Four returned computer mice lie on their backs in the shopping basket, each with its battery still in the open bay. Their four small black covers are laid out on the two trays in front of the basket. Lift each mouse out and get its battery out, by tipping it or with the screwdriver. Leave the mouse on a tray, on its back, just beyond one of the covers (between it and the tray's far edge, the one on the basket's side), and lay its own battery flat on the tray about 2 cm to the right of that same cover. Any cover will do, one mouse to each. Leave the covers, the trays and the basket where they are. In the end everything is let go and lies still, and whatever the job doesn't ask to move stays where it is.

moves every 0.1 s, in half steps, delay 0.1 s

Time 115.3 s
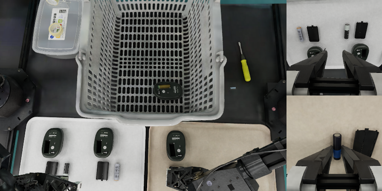C575 R531697235501600502400501509012 L444659234500600498400500508025

hold
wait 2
R498498499499498502514
R499498497499500502514
R499498497500500500511
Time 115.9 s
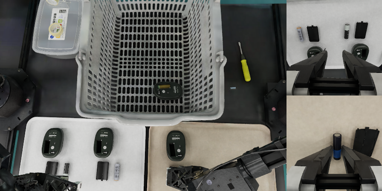C575 R531697235501600503400501508024 L444659234500600498400500508025

R497496497
R499498497
R498498495
R498498495
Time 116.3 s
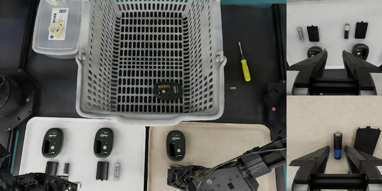C575 R531697236502600503400501508025 L444659234500600498400500508025

R495484496
R495474496
R488440498497508503500
R482414497496516505500
R466382506495538509500
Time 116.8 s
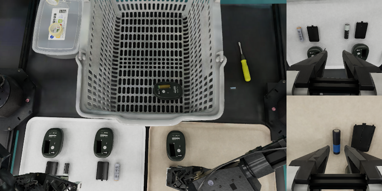C575 R530689235501600502401500512025 L444659234500600498400500508025

R453362512491556512500
R446346522489570513500
R448338529488576515500
R460334536486576514500
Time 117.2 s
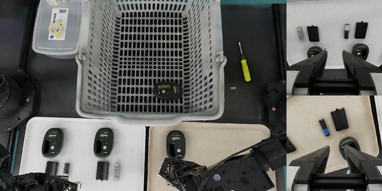C575 R521664238494600498414495551025 L444659234500600498400500508025

R469332542486576514500
R482338551484576513500
R491342557484574513500
R491370578487568510536
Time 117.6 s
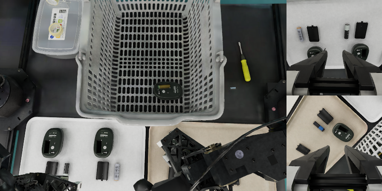C575 R516636246484599495448496585025 L444659234500600498400500508025

R488396596490562505536
R482434624496556500523
R479460642499550497505
R483486648500542494500
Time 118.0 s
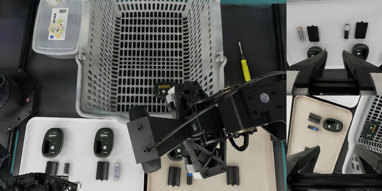C575 R513622266481598497481499598060 L444659234500600498400500508025

R487502649502540488500
R490540638504528478500
R493572624503516471500
R499604603501504464500
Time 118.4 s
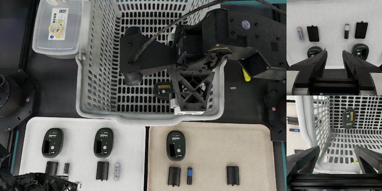C575 R512626291491600501499499600060 L444659234500600498400500508025

R505624588501498460500
R512640556499496459500
R515646534498498461500
R517648511499498465500
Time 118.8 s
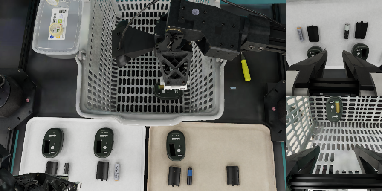C575 R514647303512599501498499600060 L444659234500600498400500508025

R519650496500498468500
R521642491500498472500
R520632486500498478500
R519614484501498486500
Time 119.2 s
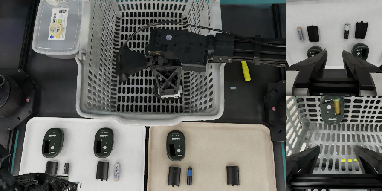C575 R517670303527596500498500600060 L444659234500600498400500508025

R518598486502498490500
R514572486
R511554489
R510534491
